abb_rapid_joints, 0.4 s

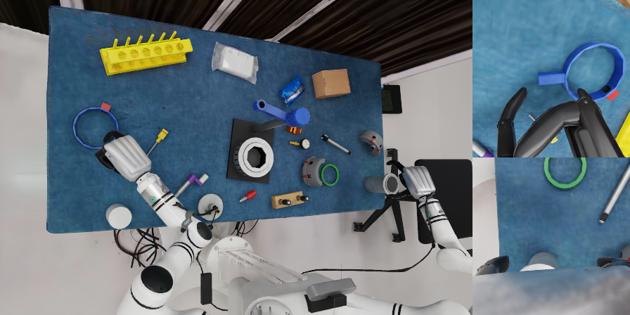R joints 30 -43 -9 -108 -62 54 -19, 332 -459 144, -2 17 -99, 100 3 -1, 98, tips -17 73 140, -26 158 146, -26 72 85, -38 80 64, -56 81 57. L joints -34 -93 -19 -87 16 88 75, 405 442 58, 14 4 -99, 91 38 15, 69, tips 29 84 125, 48 146 139, 41 79 83, 54 82 67, 68 86 54. Camera 345 507 967, 6 -42 -91, -1 -91 42
T_ROB_R: MoveAbsJ [29.5,-42.7,-8.6,-107.8,-61.7,54.0,-19.3], vmax, fine, tool0;
T_ROB_R: g_MoveTo 98.0;
T_ROB_R: Set_thumb [-16.5,72.6,139.6];
T_ROB_R: Set_index [-26.0,157.7,146.2];
T_ROB_R: Set_middle [-25.8,71.6,85.4];
T_ROB_R: Set_ring [-37.6,79.9,64.4];
T_ROB_R: Set_little [-55.7,81.0,57.0];
T_ROB_L: MoveAbsJ [-34.4,-93.4,-18.8,-87.1,16.3,87.8,74.9], vmax, fine, tool0;
T_ROB_L: g_MoveTo 69.4;
T_ROB_L: Set_thumb [29.1,84.2,124.9];
T_ROB_L: Set_index [47.9,146.0,138.6];
T_ROB_L: Set_middle [40.6,79.3,83.0];
T_ROB_L: Set_ring [53.7,82.0,66.9];
T_ROB_L: Set_little [68.0,85.6,54.2];

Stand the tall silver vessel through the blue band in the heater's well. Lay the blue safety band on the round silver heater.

T_ROB_R: MoveAbsJ [26.7,-43.8,-11.0,-105.0,-60.8,58.2,-26.4], vmax, fine, tool0;
T_ROB_L: MoveAbsJ [-35.2,-94.0,-19.3,-85.6,14.6,87.9,76.2], vmax, fine, tool0;
T_ROB_L: g_MoveTo 68.4;
